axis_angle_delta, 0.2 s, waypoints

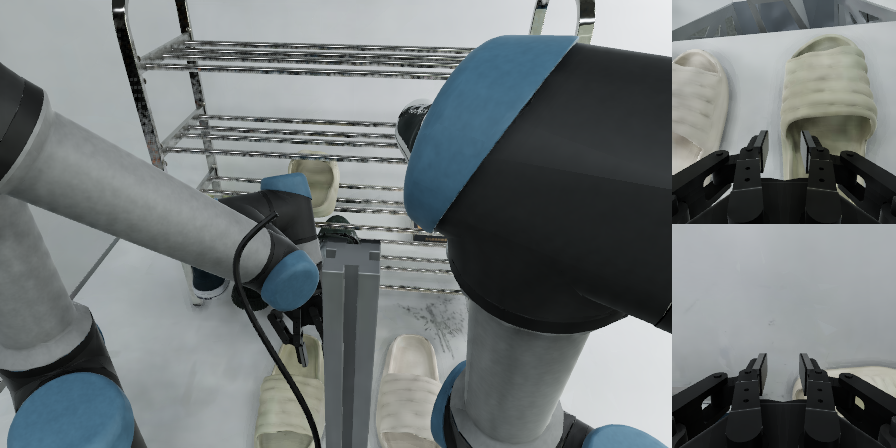R 348 -376 184, -1 1 -100, -100 2 1, 30. L 241 67 90, -43 -21 -88, -8 98 -19, 30. Camera -244 -20 693, 82 9 -57, 10 -99 0

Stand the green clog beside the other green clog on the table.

right position: 0.0 0.0 0.0; rotation: -0.42 -0.16 0.89 0.4
left position: 1.1 0.9 0.4; rotation: -0.07 -0.57 -0.82 14.5; gripper: 3.0
